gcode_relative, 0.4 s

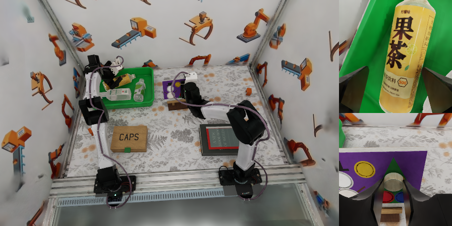R 471 -82 139, 97 6 -25, 6 -100 0, 29. L 631 360 66, 58 -40 -71, -78 -53 -34, 87. Camera -193 27 950, 52 -1 -85, -5 -100 -2

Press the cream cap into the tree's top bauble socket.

T1 G91 G1 X-4.1 Y-2.7 Z-1.4 A-0.4 B0.4 C0.2 S24.9
T2 G91 G1 X0.0 Y0.0 Z0.0 A0.0 B0.0 C0.0 S87.7
